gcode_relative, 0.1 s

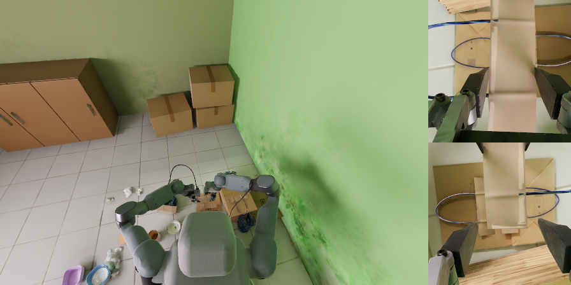R 490 -23 238, 2 24 -97, 100 5 3, 63. L 487 65 213, 4 -50 -87, -100 -4 -3, 47. Camera -73 -1 1545, 66 -4 -75, -4 -100 3

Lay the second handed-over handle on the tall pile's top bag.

T1 G91 G1 X0.2 Y0.8 Z-2.5 A0.0 B0.0 C0.0 S63.9
T2 G91 G1 X0.0 Y0.0 Z0.0 A0.0 B0.0 C0.0 S39.6
